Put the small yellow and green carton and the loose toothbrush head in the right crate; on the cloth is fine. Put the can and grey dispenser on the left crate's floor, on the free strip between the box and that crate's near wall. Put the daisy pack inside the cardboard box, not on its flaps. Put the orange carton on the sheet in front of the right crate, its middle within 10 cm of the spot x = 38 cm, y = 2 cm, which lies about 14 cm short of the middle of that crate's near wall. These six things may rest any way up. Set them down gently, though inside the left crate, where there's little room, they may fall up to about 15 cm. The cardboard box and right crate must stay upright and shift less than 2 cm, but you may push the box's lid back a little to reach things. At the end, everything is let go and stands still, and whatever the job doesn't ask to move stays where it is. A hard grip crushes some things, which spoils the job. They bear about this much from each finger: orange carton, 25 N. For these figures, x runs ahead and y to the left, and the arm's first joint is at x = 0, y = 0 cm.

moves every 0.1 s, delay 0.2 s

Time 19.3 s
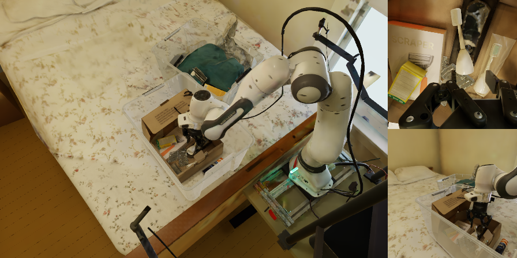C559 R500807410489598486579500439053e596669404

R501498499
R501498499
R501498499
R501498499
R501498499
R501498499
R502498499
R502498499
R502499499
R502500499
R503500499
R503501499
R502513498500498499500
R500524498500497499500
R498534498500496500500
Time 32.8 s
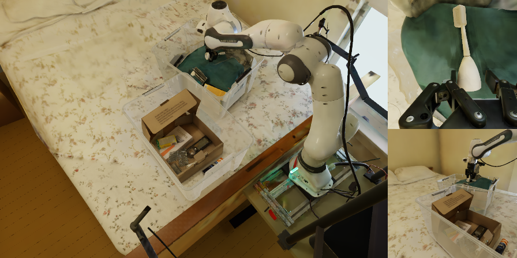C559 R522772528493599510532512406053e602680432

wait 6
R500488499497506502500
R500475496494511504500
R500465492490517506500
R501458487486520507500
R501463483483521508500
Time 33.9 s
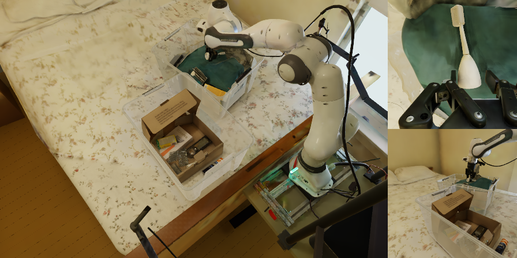C559 R522769527491599509524511404053e603679431

R499471480482521508500
R496483477482520509500
R494490474482520509500
R493495471481520509500
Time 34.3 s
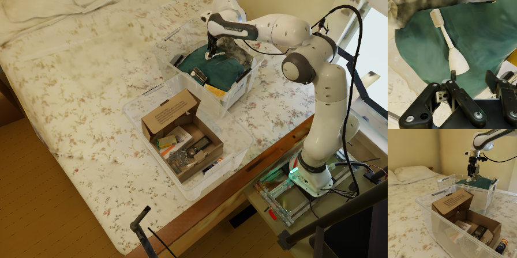C559 R522759523483599498502498400053e605677430

R495498468481520509500
R496498466481520510500
R497497465481520510500
R498497467482520510500
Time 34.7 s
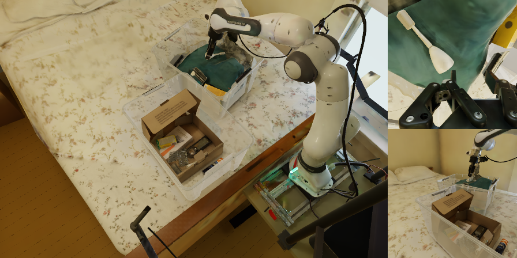C559 R519759516472595487482482403053e608675429

R497498469483520510500
R496502473483521510500
R496506475484521510500
R496512479484521511500
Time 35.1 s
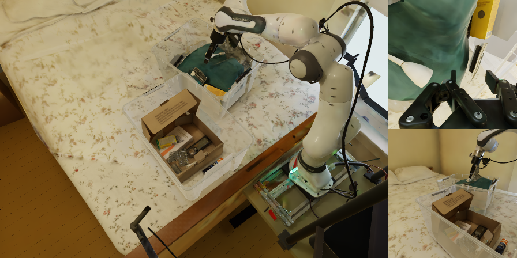C559 R517759507460589478466463413053e611672427

R496515482484521511500
R498510487488515508500
R500504492493509505500
R499497496497505503500
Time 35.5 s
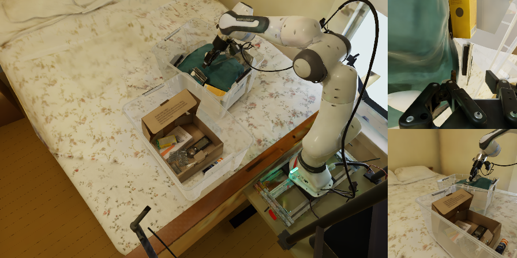C559 R516765502448581474455447428053e613670426

R497492498498503502500
R497491499499502502500
R497492500
R499494500
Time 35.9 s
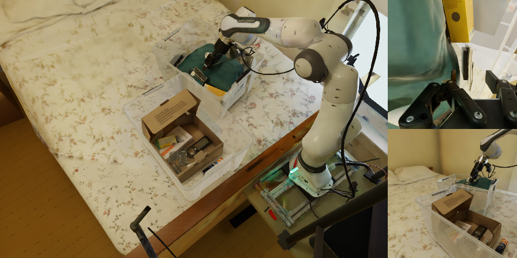C559 R516765501446580474452446431053e613670426

R500497500
hold
hold
hold
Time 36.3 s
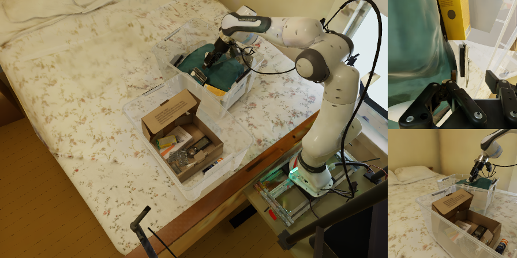C559 R516764501445579474452445432053e614669425

hold
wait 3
R496505500500499501466
R492510499500499501466
R489514498500499501469
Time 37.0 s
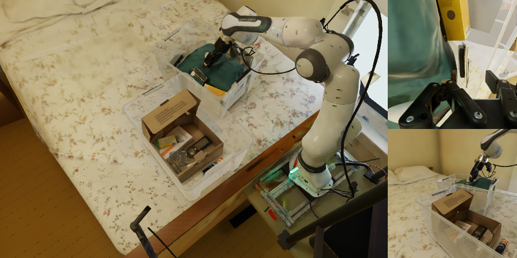C559 R516764501445579474453444432049e614669425

R488517498501498500479
R487518499501499500489
R488518500
R488517500
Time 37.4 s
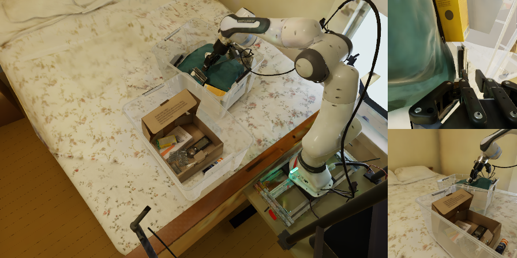C559 R514766499445579473453444432018e613670426

R488516500
R490512501
R493509502
R494506503
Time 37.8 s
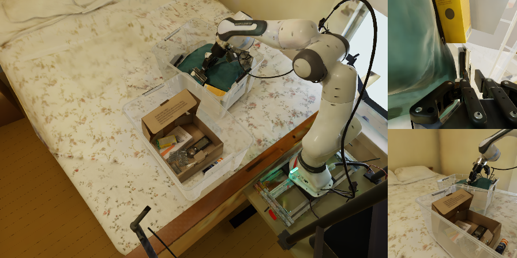C559 R512770499445579473453444432018e612671427

R495505503
R495505503
R495505503
R496504503
R497503503
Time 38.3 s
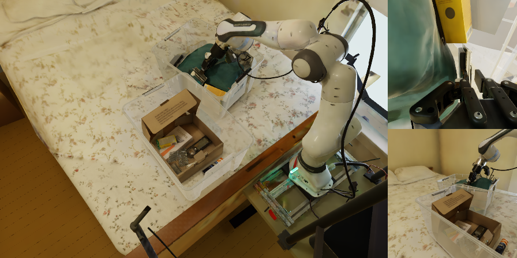C559 R511771499445579473453444432018e612672427

R498501503
R498500503
R499499503
R499499502
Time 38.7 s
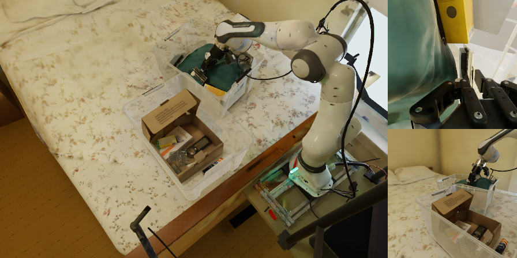C559 R510772499445579474453445431018e611672427

hold
hold
hold
hold
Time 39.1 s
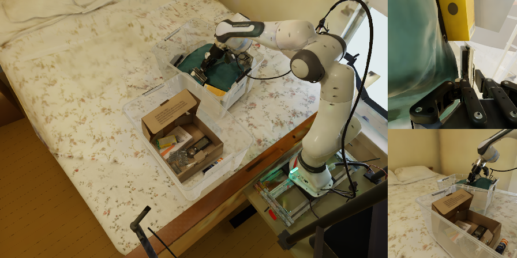C559 R510772500445579474453445431018e611672428

R501500499499499500482
R501499499499499500482
R501499499499499500485
R501499498499499500495
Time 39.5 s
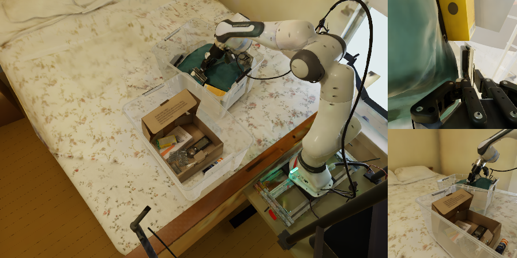C559 R510772500445579474453445431006e611673428

hold
hold
hold
hold
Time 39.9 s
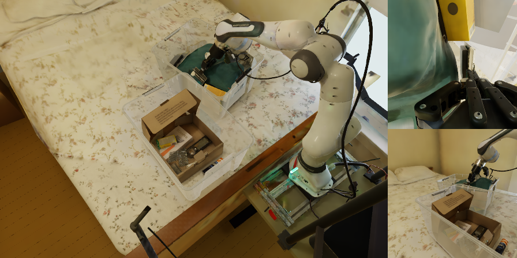C559 R510772499445579473454444431003e611673428

hold
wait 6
R506491503
R512483506
R520473509
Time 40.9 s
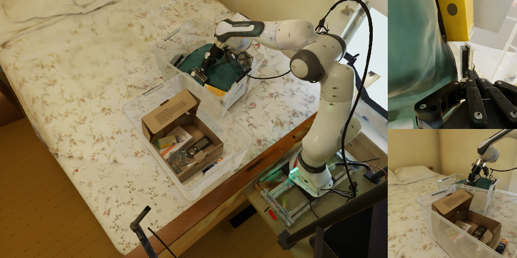C559 R510771499445579473454444431003e611672428

R526465511
R533456512
R536450511
R531442505502502497498
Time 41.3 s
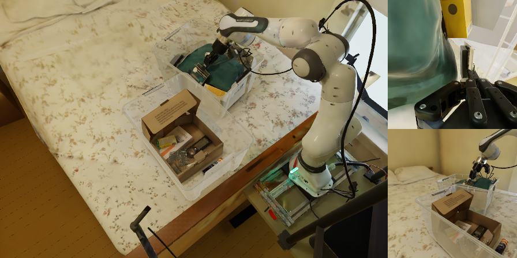C559 R515764503444578472455443431003e613671427

R525436498502503495498
R512434481502505491498
R502433467502506489498
R493448449502507488498
